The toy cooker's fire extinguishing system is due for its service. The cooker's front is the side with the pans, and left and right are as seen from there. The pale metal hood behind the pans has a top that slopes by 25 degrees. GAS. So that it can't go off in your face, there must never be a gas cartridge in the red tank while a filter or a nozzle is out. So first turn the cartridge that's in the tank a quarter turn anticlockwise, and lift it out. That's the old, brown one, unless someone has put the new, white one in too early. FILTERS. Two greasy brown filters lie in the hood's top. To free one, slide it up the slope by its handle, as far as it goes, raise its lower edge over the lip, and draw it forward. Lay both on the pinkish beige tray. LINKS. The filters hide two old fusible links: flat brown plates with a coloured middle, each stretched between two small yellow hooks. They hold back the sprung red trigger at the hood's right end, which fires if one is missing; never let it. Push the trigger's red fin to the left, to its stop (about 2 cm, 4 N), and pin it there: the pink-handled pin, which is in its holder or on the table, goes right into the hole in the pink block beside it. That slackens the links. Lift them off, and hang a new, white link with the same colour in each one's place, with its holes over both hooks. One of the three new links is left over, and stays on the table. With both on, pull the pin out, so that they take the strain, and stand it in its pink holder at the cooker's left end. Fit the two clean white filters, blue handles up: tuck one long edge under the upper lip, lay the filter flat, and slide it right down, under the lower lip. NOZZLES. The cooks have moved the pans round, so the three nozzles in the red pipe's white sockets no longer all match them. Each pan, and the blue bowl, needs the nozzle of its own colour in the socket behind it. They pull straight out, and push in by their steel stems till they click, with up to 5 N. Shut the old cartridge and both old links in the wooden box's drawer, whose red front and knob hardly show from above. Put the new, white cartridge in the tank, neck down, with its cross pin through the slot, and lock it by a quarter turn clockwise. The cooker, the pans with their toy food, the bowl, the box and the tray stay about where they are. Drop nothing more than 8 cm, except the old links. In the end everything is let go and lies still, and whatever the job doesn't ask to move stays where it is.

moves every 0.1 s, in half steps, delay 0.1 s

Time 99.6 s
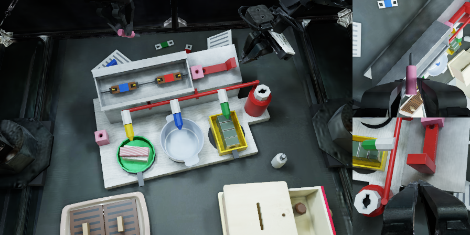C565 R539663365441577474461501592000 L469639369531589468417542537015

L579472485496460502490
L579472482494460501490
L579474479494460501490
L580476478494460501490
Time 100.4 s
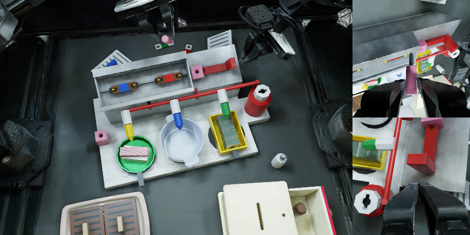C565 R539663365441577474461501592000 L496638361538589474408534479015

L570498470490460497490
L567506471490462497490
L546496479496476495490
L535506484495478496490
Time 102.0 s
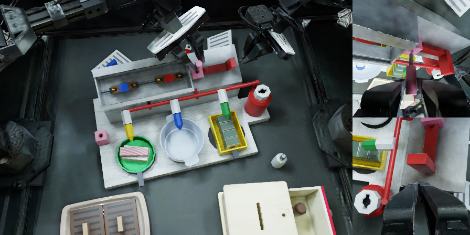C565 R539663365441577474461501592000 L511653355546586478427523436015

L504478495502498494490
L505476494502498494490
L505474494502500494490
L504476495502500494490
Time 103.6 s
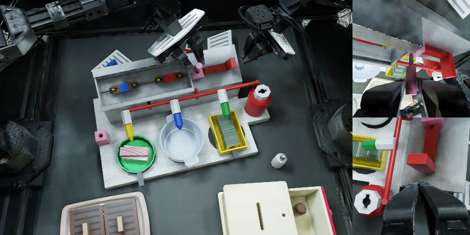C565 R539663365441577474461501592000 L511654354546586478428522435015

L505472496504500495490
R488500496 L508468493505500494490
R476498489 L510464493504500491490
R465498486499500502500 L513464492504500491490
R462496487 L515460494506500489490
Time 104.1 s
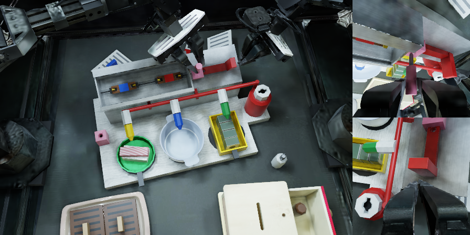C565 R535664363442577474461502592000 L511654354546586478427522435015

R471494495 L512462494504500491490
R472492497502498504500 L512462497504500491490
R471492495 L510462497504500491490
R466490495 L510464497504500491490
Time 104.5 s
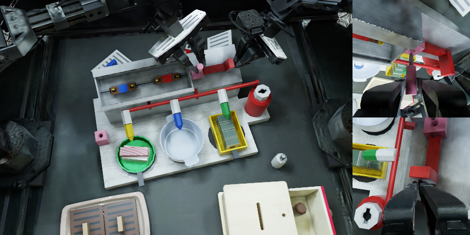C565 R532664362441577474460501592000 L512654354546586478427523435015

R472490494 L508464496504500491490
R476490492 L507466498506500492490
R477486487499496504500 L507466498505500494490
R475486483499494504500 L508464496503500492490
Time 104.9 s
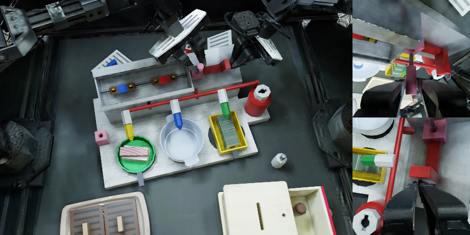C565 R531664362441577474460501592000 L512654354546586478427523435015

R475486481501494506500 L508464496504500491490
R478486483501494506500 L508464496504500491490
R479484484501496506500 L507466498505500494490
R479486484499496504500 L507466498505500494490
R479486484499496504500 L508466499504500491490
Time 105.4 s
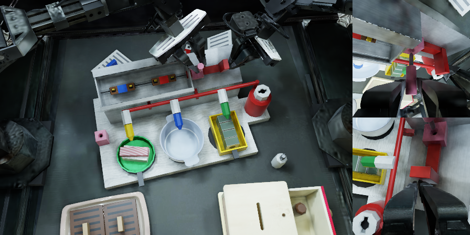C565 R530664361441577474460501592000 L512654354546586478427523435015

R478484483499494504500 L508466499504500491490
R479484484501494506500 L508466496503500492490
R478486486501496506500 L508466496504500491490
R478486483498496506500 L508466496503500492490
R478486483501494506500 L507466498505500494490
R479486484499496504500 L505466496505500494490
R479486484499496504500 L508464496504500491490
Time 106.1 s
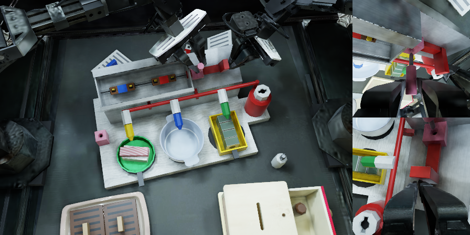C565 R530664361442577474460501592000 L512653354546586478428523435015

R479486484501496506500 L508466496504500491490
R479486484501494506500 L508466496504500491490
R479486484500496507500 L506468495503500492490
R479486484499496504500 L506466495503500492490
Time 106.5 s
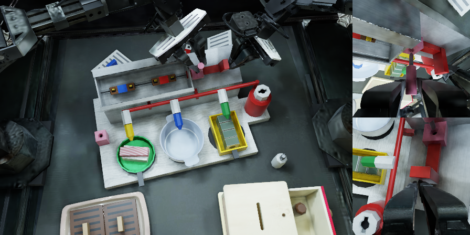C565 R530664361442577474460501592000 L512653354547586479428523435015

R478484483501496506500 L505468496505500494490
R478486483500494507500 L505468496505500494490
R479486484501494506500 L506468495503502492490
R479486484499496504500 L507474498505502494490
R479486484498496506500 L508480499506500495490
R479486484499496504500 L508488499507500498490
R478484483499496504500 L508492499
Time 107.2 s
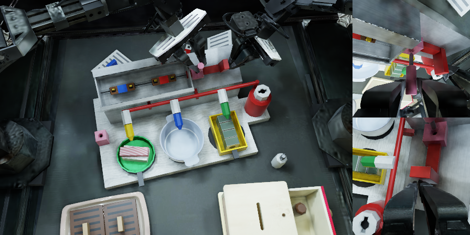C565 R530664361442577474460501592000 L512654354546586479428523435015

R478486483499496504500 L508500503
R479486484501494506500 L505504506504500495490
R479486484501494506500 L502502507
R479486484501494506500 L501502508
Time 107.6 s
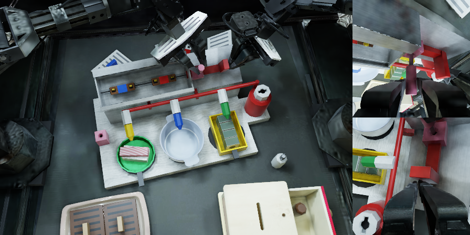C565 R530664361442577474460501592000 L512656354546586480427524435015

R479486484501494506500 L501502508
R479486484501494506500 L502504511504500495490
R479486484501494506500 L502508514504500495490
R479486484500494507500 L502500511
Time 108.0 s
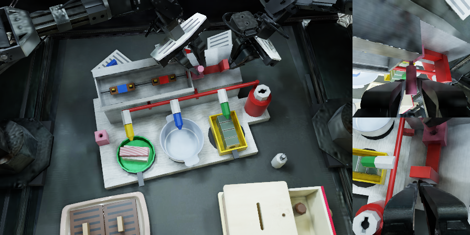C565 R530664361442577474460501592000 L512659355546586480427524436015

R479486484500496507500 L502490507
R479486484498496506500 L502488504
R479486484498496506500 L503484502
R479486484498496506500 L503478500
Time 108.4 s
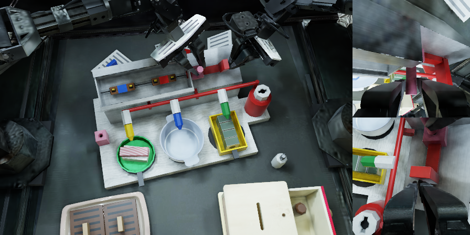C565 R530664361442577474460501592000 L512660356546586479427524436015

R479486484498496506500 L504478501
R479486484498496506500 L504476501
R478486483499496504500 L504478501502500494490
R479486484498496506500 L506476502502498494490
R479486484498496506500 L506476502504498495490
R479486484498496506500 L504478501504500495490
R479486484498496506500 L504476501504500495490
R479486484498496506500 L506476502502500494490
R479486484499496504500 L504478501504500495490
R479486484499496504500 L506476502504500495490
R479486484498496506500 L506478502504500495490
R479486484498496506500 L506476502502498494490
R479486484498496506500 L506476502502498494490
R479486484498496506500 L506478502505500494490
R479486484499496504500 L506476502505500494490
R479486484498496506500 L504478501504500495490
R479486484498496506500 L504478501
R479486484498496506500 L504478501
R479486484498496506500 L505470494
R479486484498496506500 L505462486502500497490
R479486484498496506500 L506454482501500498490
R479486484498496506500 L507446478
R479486484498496506500 L506452479
R478486483498496506500 L505460484
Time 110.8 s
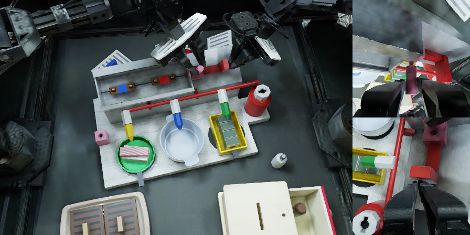C565 R530664361442577474460501592000 L512658355545587479427522435015

R479484484498496506500 L505462486502502494490
R479486484498496506500 L505462484
R479486484498496506500 L505462486
R479486484498496506500 L505464486
R479486484498496506500 L505466486
R479486484498496506500 L505466486
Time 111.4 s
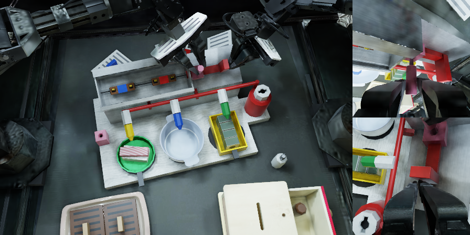C565 R530664361442577474460501592000 L512657355545587479427522435015

R479486484498496506500 L505464486
R478486483498496506500 L505464486502502494490
R479486484498496506500 L505464486
R479486484498496506500 L505466486
R479486484498496506500 L505466486
R479486484498496506500 L505466486502502494490
R479486484498496506500 L505466486
R479486484498496506500 L505458486502502494490
R478486486498496506500 L506450485503502492490
R479486484498496506500 L505446484504502491490
R478484486500496507500 L506442485504502488490
R479486484498496506500 L506446485504502488490
